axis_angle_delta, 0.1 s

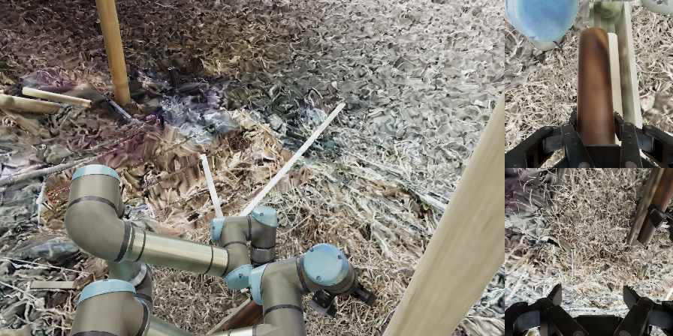R 373 -259 413, 50 -1 -86, 0 100 -1, 88. L 316 -22 113, -35 -25 -90, 8 95 -30, 53. Camera -211 -458 1352, 54 48 -69, 66 -75 0

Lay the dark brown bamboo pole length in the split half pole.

left position: -0.9 0.4 -0.3; rotation: -0.32 -0.16 -0.93 1.4; gripper: 1.3
